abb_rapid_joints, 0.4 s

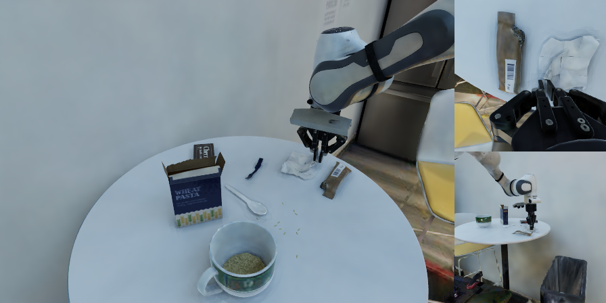R joints -3 24 -22 -108 8 130 60, 577 -256 34, -1 -4 -100, 100 0 -1, 8. Camera 434 443 508, 45 -70 -55, -85 -52 -3
MoveAbsJ [-2.8,23.5,-22.1,-107.9,8.2,130.2,59.7], vmax, fine, tool0;
g_MoveTo 8.3;

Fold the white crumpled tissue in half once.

MoveAbsJ [-4.5,25.1,-20.8,-106.8,10.4,130.7,57.0], vmax, fine, tool0;
g_MoveTo 0.0;
